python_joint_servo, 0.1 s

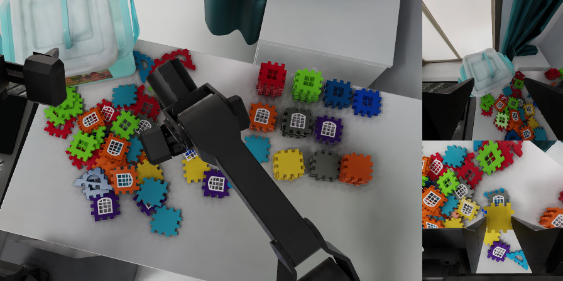R joints 48 136 126 -65 2 11, 352 77 69, 20 16 -97, 60 -80 -1, 39. L joints 1 70 75 -43 0 1, 357 318 282, 78 2 -62, 1 -100 -1, 86. Camera 163 -7 785, 25 6 -97, 25 -97 0
right.servo_j([0.843, 2.376, 2.195, -1.130, 0.043, 0.200])
right.gripper.move(0.039)
left.servo_j([0.016, 1.222, 1.302, -0.752, -0.003, 0.012])
left.gripper.move(0.086)

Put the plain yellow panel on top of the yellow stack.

right.servo_j([0.809, 2.233, 1.998, -1.100, 0.073, 0.382])
right.gripper.move(0.000)
